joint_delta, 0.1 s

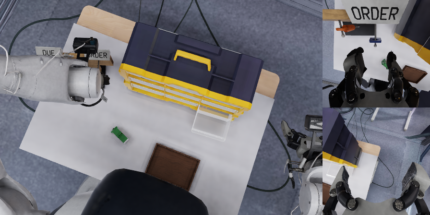R joints -96 -46 102 -118 -42 -4 49, 459 -337 321, 80 23 -56, 28 -96 0, 120. L joints -26 -48 58 -110 -75 40 7, 384 280 204, 25 10 -96, 34 -94 -1, 48. Camera 204 -8 1376, 14 5 -99, 36 -93 0

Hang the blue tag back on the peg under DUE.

L487476529519506469474501
